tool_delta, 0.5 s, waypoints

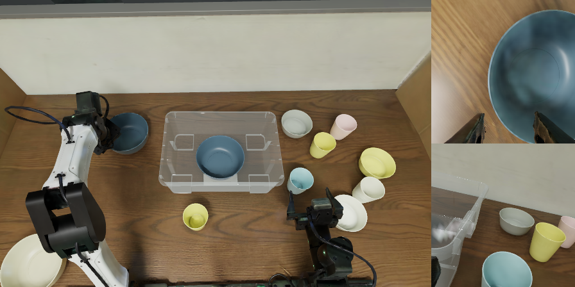R 268 701 231, -2 8 100, 97 -23 3, 93. L -351 748 430, -18 91 37, 59 -19 78, 37. Camera 883, 1 87 49, 100 -1 0

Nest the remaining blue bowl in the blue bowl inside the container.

R500500500 L503488509504500497501
